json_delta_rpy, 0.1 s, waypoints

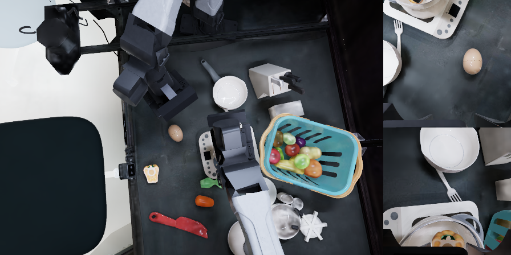R 15 23 63, 26 39 -88, 96 -2 27, 55. L -169 206 94, 21 -35 -91, -87 -49 -2, 66. Camera -119 31 704, 1 11 -99, 99 -14 0

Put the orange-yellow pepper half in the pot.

{"right": {"position": {"x": -1.9, "y": 0.0, "z": 48.5}, "rotation": {"roll": -0.3, "pitch": 0.5, "yaw": 0.5}}, "left": {"position": {"x": -0.5, "y": -9.8, "z": -0.1}, "rotation": {"roll": 0.0, "pitch": -0.2, "yaw": 0.0}}}
